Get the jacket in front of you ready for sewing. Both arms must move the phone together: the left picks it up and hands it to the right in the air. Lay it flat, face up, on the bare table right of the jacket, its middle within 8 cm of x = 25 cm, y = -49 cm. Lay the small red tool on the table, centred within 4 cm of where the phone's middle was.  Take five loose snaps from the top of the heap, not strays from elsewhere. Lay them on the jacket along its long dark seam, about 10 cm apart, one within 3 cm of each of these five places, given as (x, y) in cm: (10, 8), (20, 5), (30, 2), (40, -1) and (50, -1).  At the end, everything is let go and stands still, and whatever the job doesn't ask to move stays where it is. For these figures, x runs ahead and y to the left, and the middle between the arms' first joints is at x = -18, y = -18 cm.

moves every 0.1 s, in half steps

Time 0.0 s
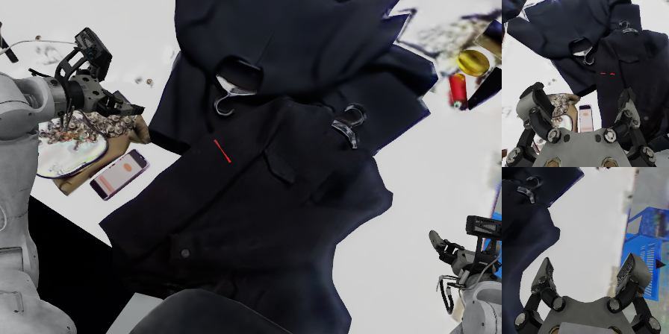C569 R624713293516561577598498481121e566699186 L438672364563558552563502422120e386680267

L492514494
L485528488501498502500
L469562477500496506494e470504441
L457588466500496506494e463504420
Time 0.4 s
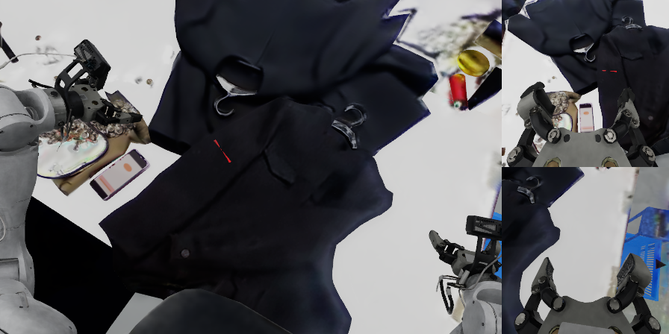C569 R624713293516561577598498481121e566699186 L434680362561558554564504423117e384682260

L441612454497496511491
L440616453497496509494
L442614452496494508491
L442612454498494507494e501510415
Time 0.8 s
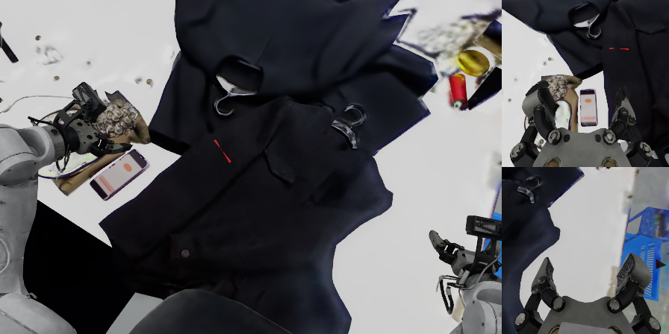C569 R624713293516561577598498481121e566699186 L422702353555562556566509425106e384687243

L442612454498494507492e497500421
L439618451497494509495
L447618454496494508493
L453616459497494505495e505498452
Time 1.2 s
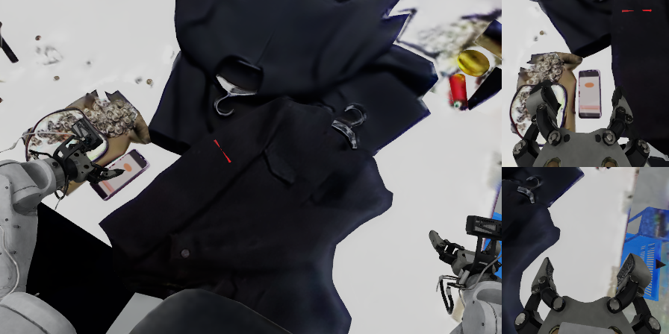C569 R624713293516561577598498481121e566699186 L411725345549565558568513427098e386688231

L467604471499496503495e487486468
L477600474
L491568486
L497544492e475480502
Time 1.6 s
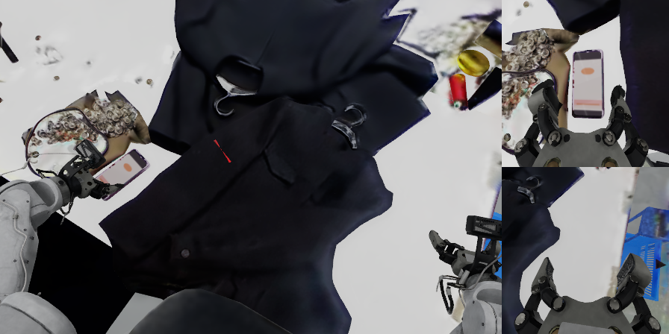C569 R624713293516561577598498481121e566699186 L407741341548566558569513428094e385687227

L502516499e472478505
L496510495
hold
hold
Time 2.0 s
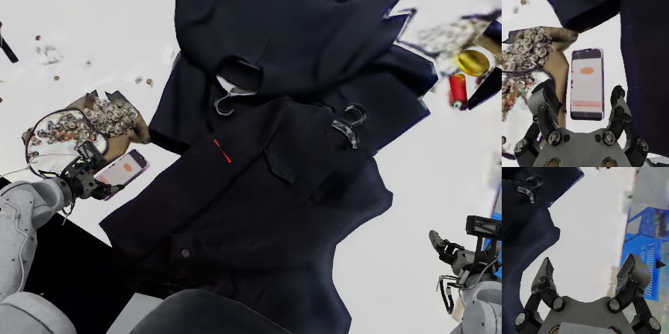C569 R624713293516561577598498481121e566699186 L407742341548566558568513428094e382684228

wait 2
L500520500499500503500
L502540499
L504542499e483488512
L502536499e477482514
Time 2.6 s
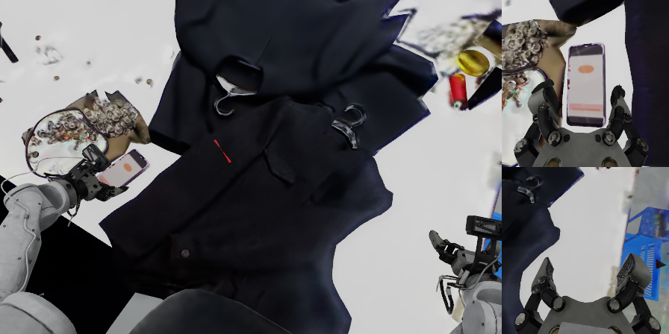C569 R624713293516561577598498481121e566699186 L408749342548566558568513428094e381684229

L499524496499502503460
L499512496498500501460
L497506497498500501460
L497506497498500501460e490492501
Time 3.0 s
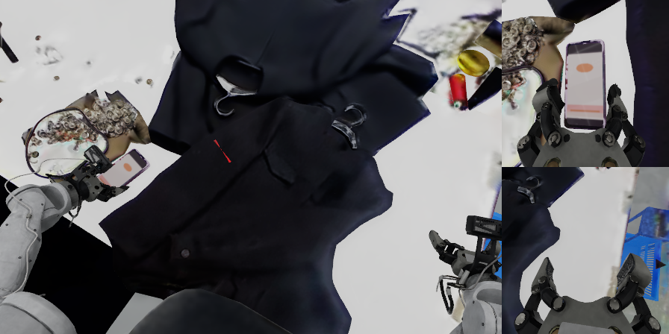C569 R624713293516561577598498481121e566699186 L408750342548566558568513428083e380683230

L497506497499500503460e490492501
L497506497
L499506496
L499506496
L497506497
L497506497
L499506496
L499506496
L497506497
L497506497
L499506496
R487502498500494500500 L499484496
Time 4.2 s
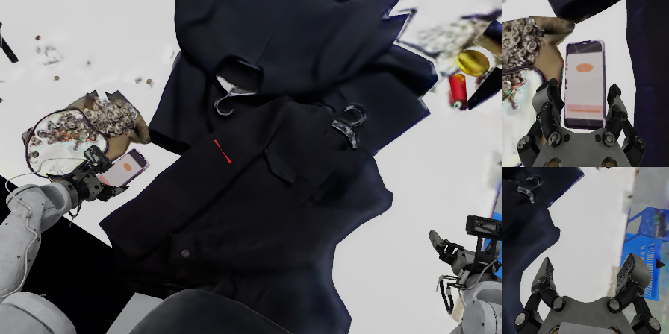C569 R623713293516561578598498481121e566700186 L408750341547567557568514428083e378681230

R476502497499490498500 L499464496
R449506492499476498500 L523422492502506499490
R423508490501464496500 L547386491505512496490e461456485
R411512485500460494494 L589406475505526496490e461456496
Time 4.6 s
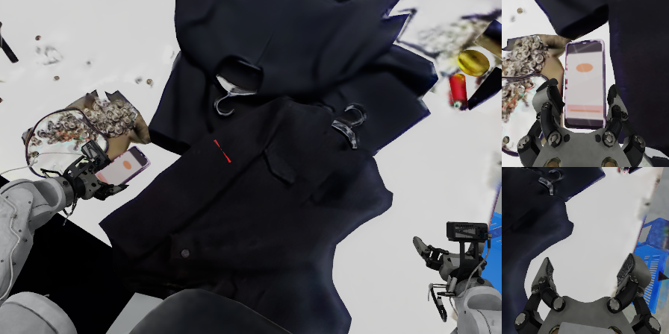C569 R611714292502560580600496501120e565700182 L414736338551567554564513424083e375678227

R403514486501456496494 L617446459503536501490
R401514487499454496494 L640476447499540498490
R403512486498454494500 L645484448501542497490
R403512486500452494500e537478465 L645490448501544497490e483486550
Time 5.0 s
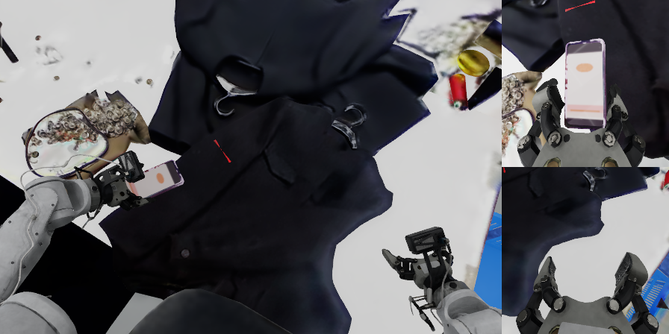C569 R591716290477560577594493533114e567699176 L439733328562568538541513410083e373675231

R405512485500452494500e547472465 L645490448501544496490e484486566
R406516483498452494494 L644492446501544497490
R403514486498452494494 L644490446501544497490
R403510488501452496494e540474499 L646488445501544496490
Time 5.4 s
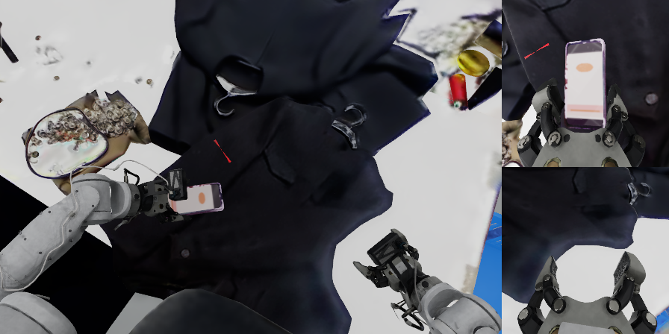C569 R570718288455561565577489564108e574694173 L467733317571568517511513401083e374677245

R403508488501454496500e563456498 L644488446501544496490e534518590
R403514486500454494500 L642488446501544496490e546518594
R399518487499452492500 L640490447501542497490
R400522497498460494500e543462540 L640490447501542496490
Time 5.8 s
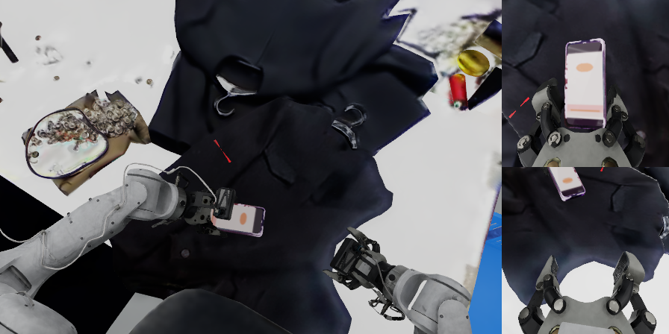C569 R549720286438562548552487584107e585686176 L494733305573568495481513403083e385682261

R403524507498470494500 L644488446499542496490e595528582
R419522516501482496495 L628488455499536496490e588512580
R431520521502488499495e499502540 L611488459501532497490
R457516516e512486530 L575492471499520498490
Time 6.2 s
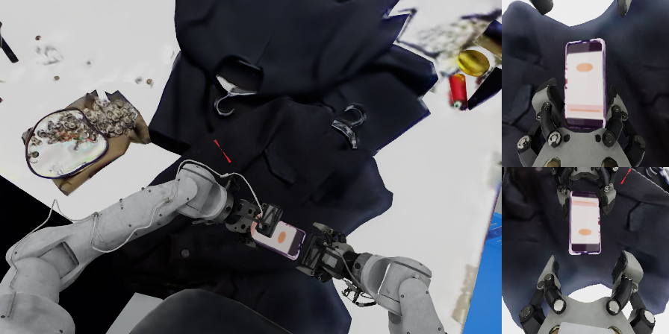C569 R534725289434563540541486590102e585686184 L517732296570568477458513410083e402687273

R476512510 L551492481499512496490e532488540
R496506506 L523494492e508482531
L506494498
L500496500
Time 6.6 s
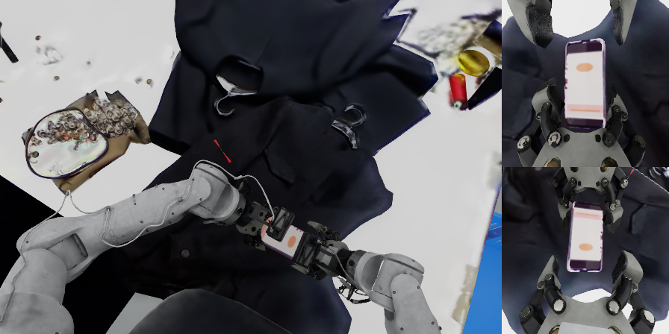C569 R532726289434564540541486590102e586685185 L522732295569567475455514412083e406685277

hold
L500496500
L500496500
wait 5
R492508503
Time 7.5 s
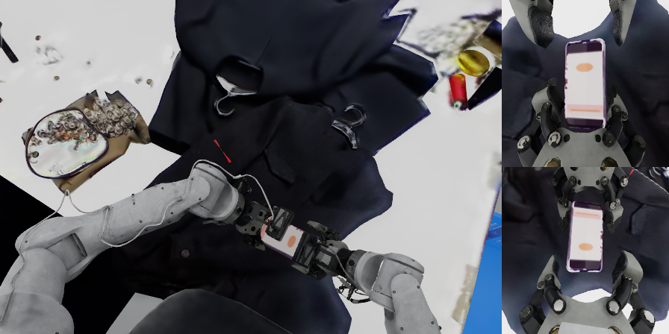C569 R532726290434564540540486590102e586685186 L522732295570567475455513412083e406685278

R487516506
R479524507e507492515
R477530508e510488518
R487526504
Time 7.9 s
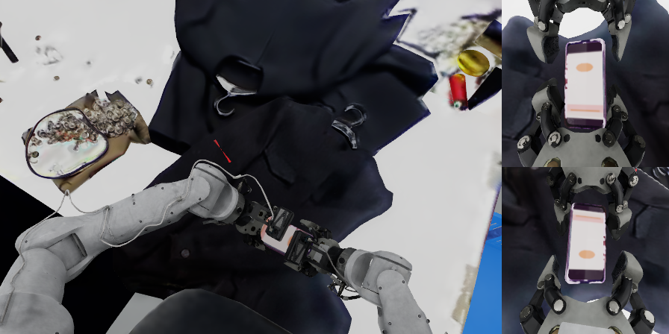C569 R528731291434563540540486590102e586685188 L522732295570567475455513412083e406685278

R491520505
R491508505500500500460
R496504501500500500460e518478511
R500500500499500498460e520476508
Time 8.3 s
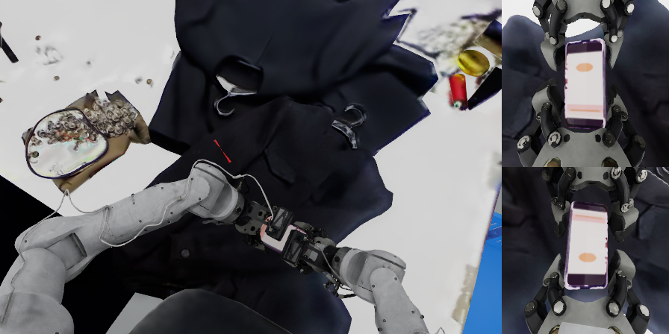C569 R526732292434564540540486590083e587684190 L521732295570567475455513412083e406685278

R504500499499500498460
R502500499500500500460
R502500499500500500460
hold
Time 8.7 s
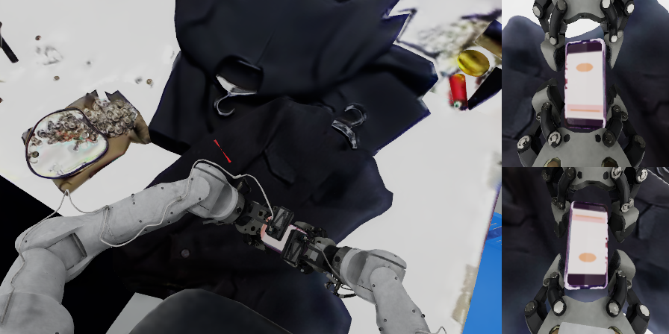C569 R527732292434564539540486590083e588683190 L521732295570567475455513412083e406685278

hold
L501500497500500500518
L501500497500500500518
L500500500500500500515e493480523
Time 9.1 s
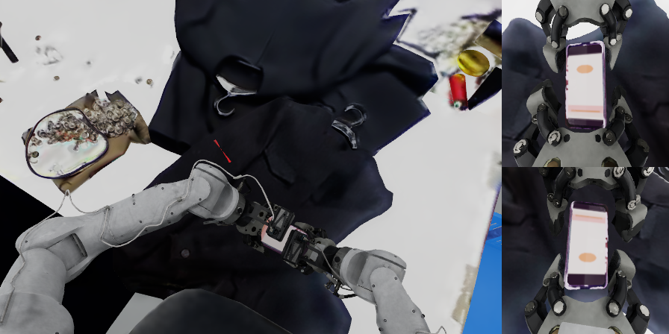C569 R527733292434564539540486591083e588682190 L522731294571566474455513412098e405685278

Re515480508 L497504503e489472529
Re520476508 L477498514
L466484518
R517498494500506500490 L439472546499484503500
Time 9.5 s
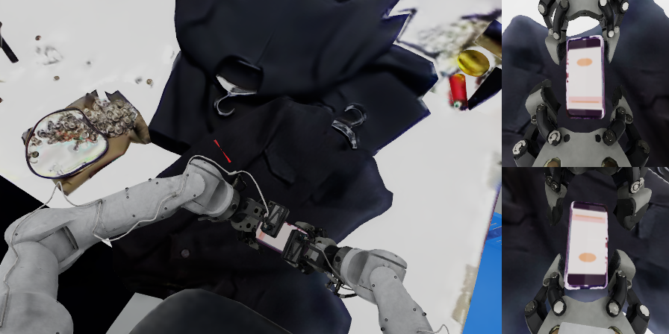C569 R528732292435564540541486590083e591679190 L517729297570567475456513411099e401680281

R535500484500514500490 L419464567497472503500e418436513
R576500468498528501490 L430480574497454505489e425444504
R605500454499538503490e539450409 L452498571498444507489
R626500448500544500490 L467508553494442508485
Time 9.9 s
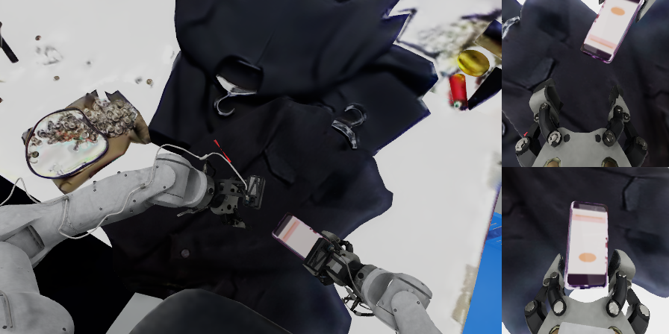C569 R545732286445564553559486579083e595673177 L506725312572569498488510401088e389673280

R626502441500546500490 L472508554494440508491
R626500441500546500490 L474506549496440506489
R628502441498546501490 L475506546495442504493
R630502442498548501490 L478506543495442504489
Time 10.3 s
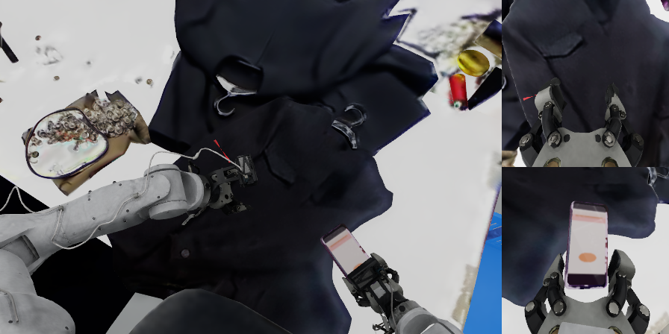C569 R571731276465564569582486555083e599659160 L500727323563573526531507405075e388676276

R632502441498548501490 L479506545496440506493
R630512440499546498490 L480504542496442506490e532534487
R628522442499546498490 L482504542496442506493e542536492
R600558452497534499490 L483504544495442504489
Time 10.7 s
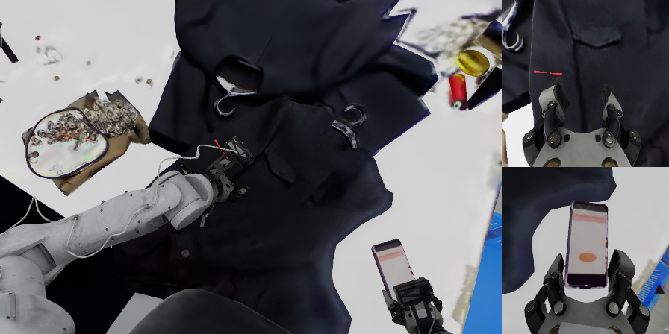C569 R596734266488564576595486527083e600648153 L494728333543577547569507427062e395683273

R574584463497524499490 L484504546497442503493
R535580478498514501490 L484502547497442505490
R515562489500506500490 L486504547497442505493
R506538498 L484502552498442507489
